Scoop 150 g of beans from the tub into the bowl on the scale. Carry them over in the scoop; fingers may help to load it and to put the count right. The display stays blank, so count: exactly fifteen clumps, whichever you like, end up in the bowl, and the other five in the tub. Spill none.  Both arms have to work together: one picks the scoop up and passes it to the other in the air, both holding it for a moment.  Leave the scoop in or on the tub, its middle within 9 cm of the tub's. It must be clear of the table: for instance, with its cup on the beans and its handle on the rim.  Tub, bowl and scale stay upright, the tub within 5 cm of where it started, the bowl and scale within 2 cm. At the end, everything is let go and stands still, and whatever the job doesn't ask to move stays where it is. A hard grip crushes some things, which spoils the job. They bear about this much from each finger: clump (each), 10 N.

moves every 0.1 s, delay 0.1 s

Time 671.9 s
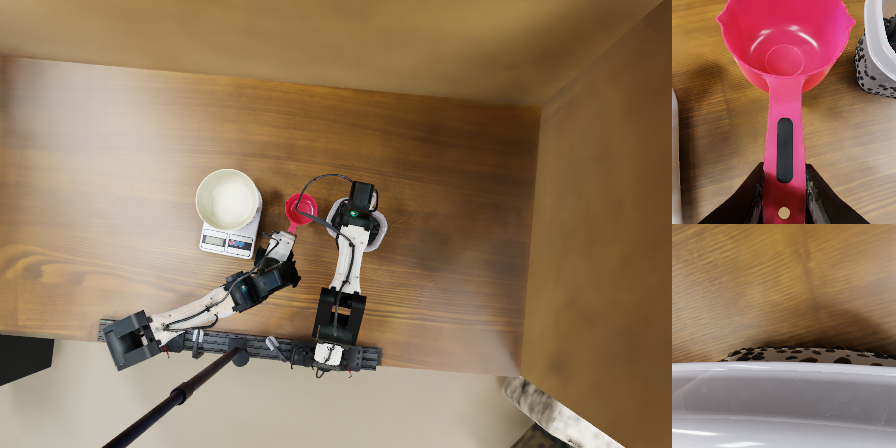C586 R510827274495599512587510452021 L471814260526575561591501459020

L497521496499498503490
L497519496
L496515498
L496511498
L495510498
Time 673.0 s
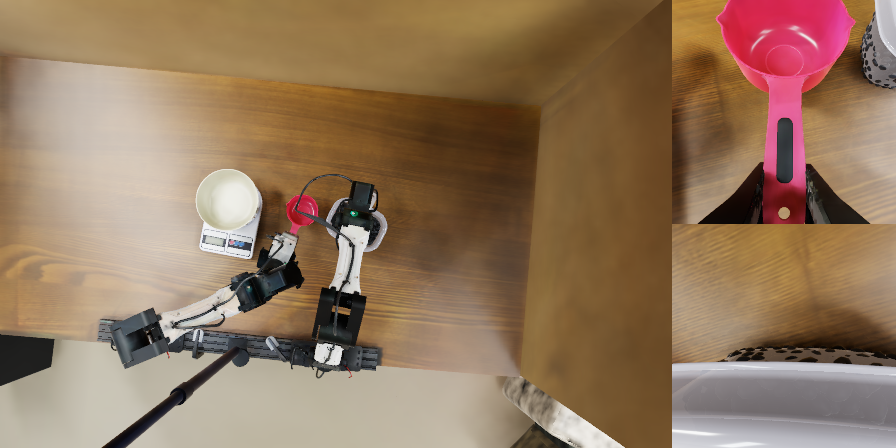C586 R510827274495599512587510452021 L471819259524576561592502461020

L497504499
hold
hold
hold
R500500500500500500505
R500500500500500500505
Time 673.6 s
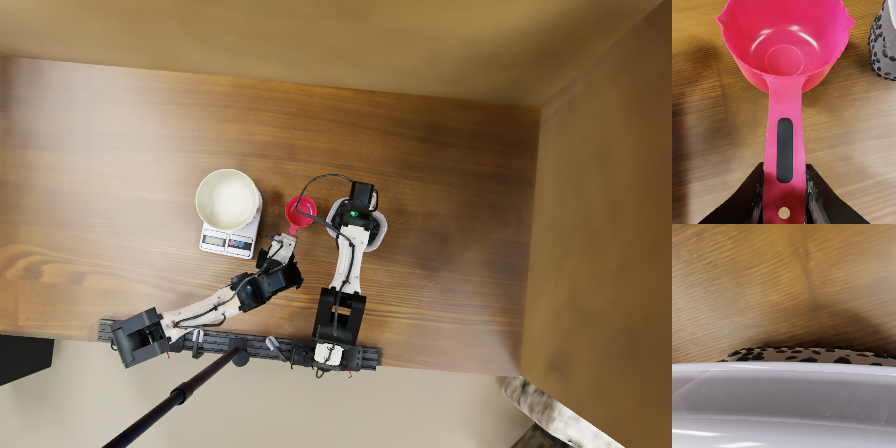C586 R510827274495599512587510452022 L470820259523576560592503461020

R500500500500499500496
R500500500500500500493
hold
hold
hold
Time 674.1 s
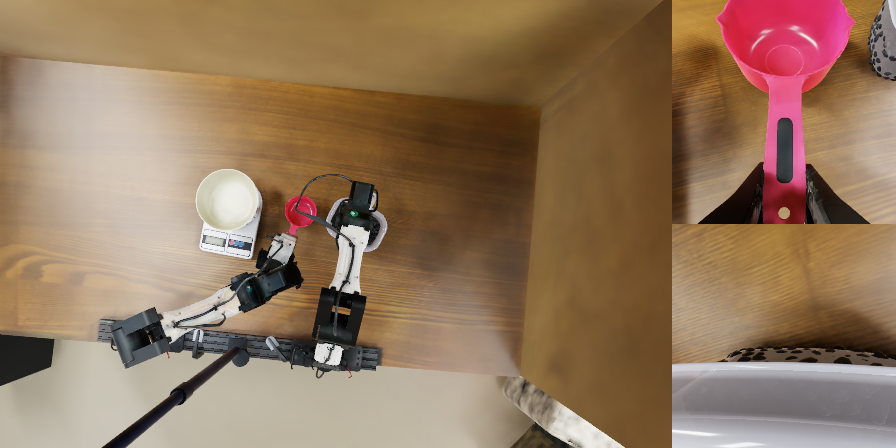C586 R510827274495599512587510452020 L470820259523576560592503461020

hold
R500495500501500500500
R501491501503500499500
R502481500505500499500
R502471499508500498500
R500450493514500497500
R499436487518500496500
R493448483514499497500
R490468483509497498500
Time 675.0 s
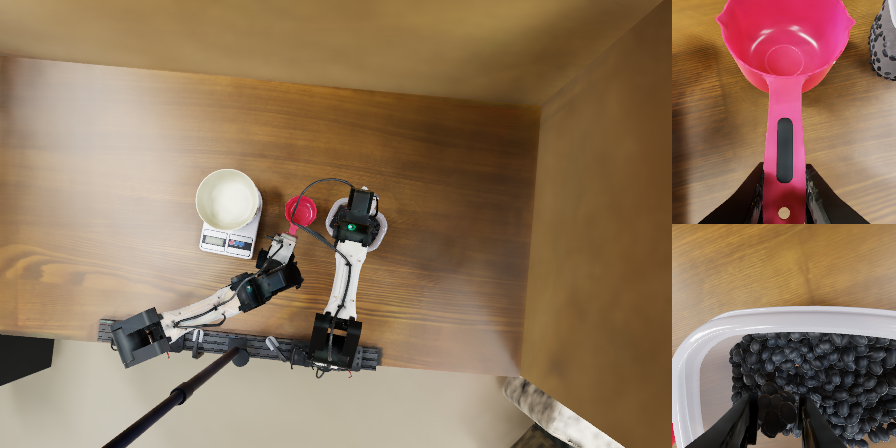C586 R510810273499596528587515454020 L470820259523576560592503461020

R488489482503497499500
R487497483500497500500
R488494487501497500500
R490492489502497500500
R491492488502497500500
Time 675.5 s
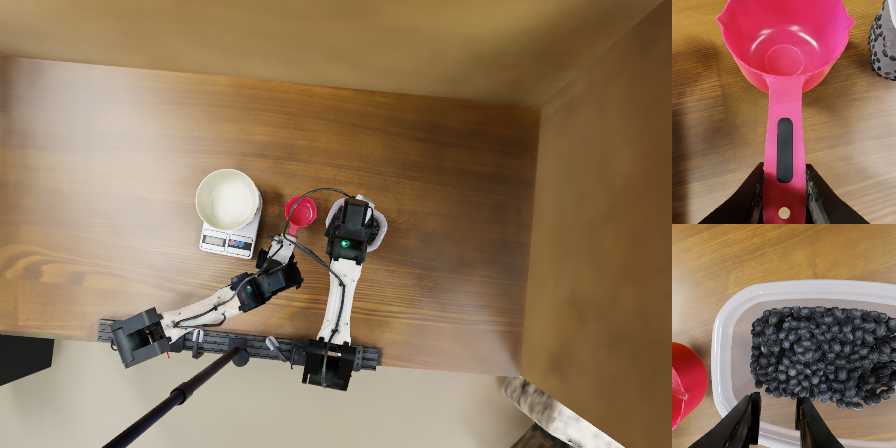C586 R506808269499595530589515456019 L470820259523576560592503461020

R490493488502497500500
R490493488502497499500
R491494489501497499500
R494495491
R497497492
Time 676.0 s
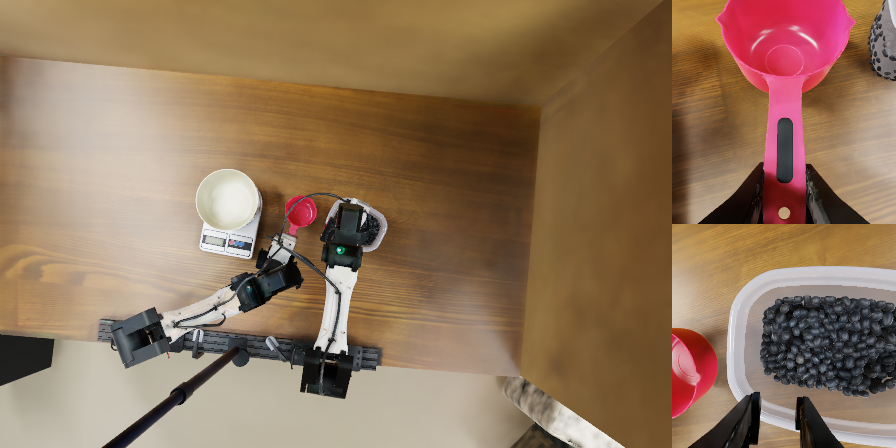C586 R504806267498595532590516459019 L470820259523576560592503461020

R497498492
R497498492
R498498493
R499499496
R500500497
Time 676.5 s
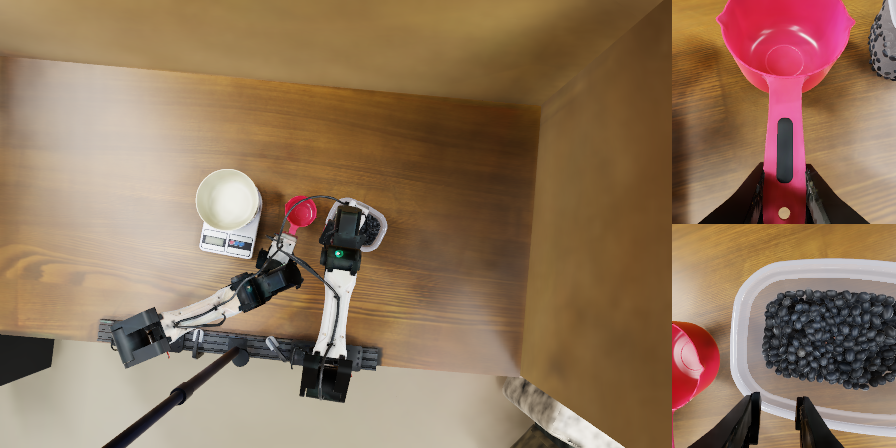C586 R503806266498595532590516459019 L470820259523576560592503461020

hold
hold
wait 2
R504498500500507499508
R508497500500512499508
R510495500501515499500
